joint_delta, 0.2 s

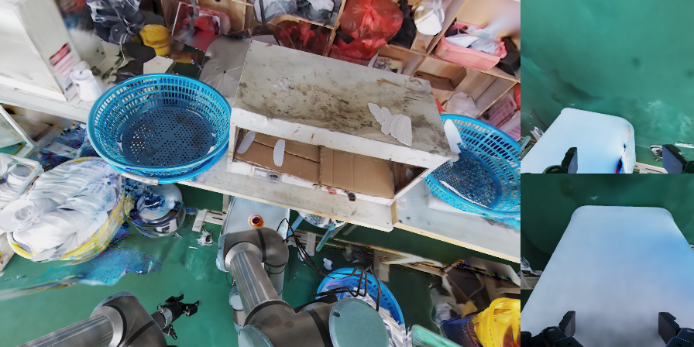R joints 84 46 70 -244 -107 20, 361 -287 322, 56 -35 -75, 53 85 -1, 88. L joints 28 60 41 -233 -91 -29, 298 12 240, 30 -61 -73, 61 71 -35, 88. Camera 62 -60 1703, 48 -29 -83, -33 -93 13

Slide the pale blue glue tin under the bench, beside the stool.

R487500499491510485500 L500500500500500500501
